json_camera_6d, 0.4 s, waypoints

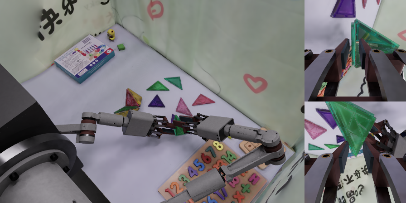R 98 69 888, -66 -8 75, -70 42 -57, 26. L 82 103 926, 89 18 43, 38 -81 -45, 17. Camera 892, -1 -54 -84
{"right": {"position": [0.098, 0.069, 0.888], "rotation": [0.269, 0.902, 0.337, -0.705, 0.423, -0.569], "gripper": 0.026}, "left": {"position": [0.082, 0.103, 0.926], "rotation": [-0.269, -0.559, 0.784, 0.378, -0.810, -0.447], "gripper": 0.017}}

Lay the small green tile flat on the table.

{"right": {"position": [0.098, 0.068, 0.888], "rotation": [0.268, 0.902, 0.338, -0.705, 0.423, -0.569], "gripper": 0.008}, "left": {"position": [0.082, 0.104, 0.927], "rotation": [-0.275, -0.551, 0.788, 0.377, -0.815, -0.439], "gripper": 0.000}}
